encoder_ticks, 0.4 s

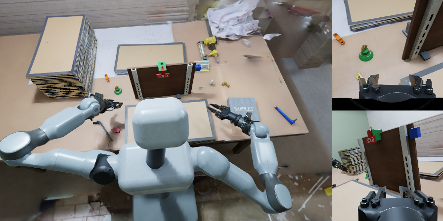R joints 52 -39 -93 109 68 -5 -58, 363 -349 185, 67 72 -17, 70 -69 -17, 32. L joints 92 23 -49 -122 -112 28 -16, 482 237 138, 58 -30 -76, -41 -91 5, 71. Camera -193 -37 1215, 47 -3 -88, -9 -100 -1
2634,1608,991,3293,2822,1993,1386,32,3090,2305,1492,664,774,2363,1871,71

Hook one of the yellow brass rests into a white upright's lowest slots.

2670,1659,931,3267,2844,2033,1364,32,3086,2330,1538,696,818,2323,1948,70
